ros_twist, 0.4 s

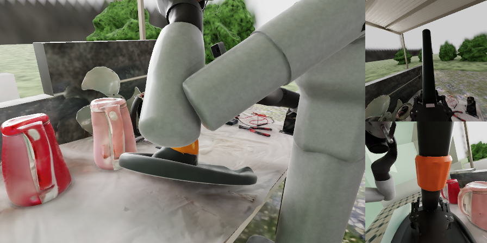R 368 118 332, 43 89 16, 87 -36 -33, 62. L 409 -20 581, 46 -89 2, -89 -46 -7, 42. Camera -23 659 473, 55 -76 -35, -81 -59 -1

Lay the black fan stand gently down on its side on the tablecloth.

right_twist: {linear: {x: 0.030, y: -0.080, z: 0.040}, angular: {x: 0.17, y: 0.23, z: -0.36}}
right_gripper: {position: 0.062}
left_twist: {linear: {x: 0.040, y: -0.103, z: -0.012}, angular: {x: 0.17, y: 0.06, z: 0.01}}
left_gripper: {position: 0.000}
